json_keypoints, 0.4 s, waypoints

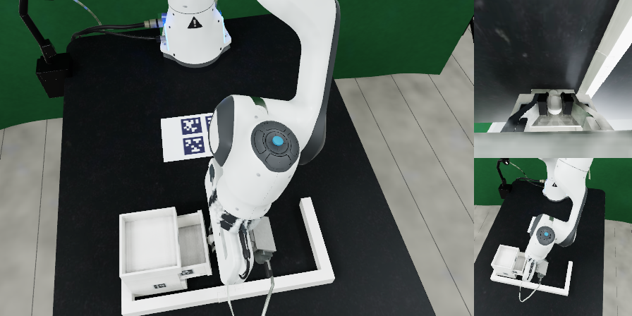R 561 -35 79, 1 -31 -95, 100 -1 1, 18. Camera 853 -56 776, -54 11 -83, 19 98 0
{"arm": {"points": [560.7, 1.4, 193.0, 542.4, -35.3, 78.6, 580.3, -35.5, 78.9]}}

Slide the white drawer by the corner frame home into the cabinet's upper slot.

{"arm": {"points": [565.9, 3.5, 188.1, 554.3, -38.0, 75.7, 574.3, -38.7, 75.6]}}
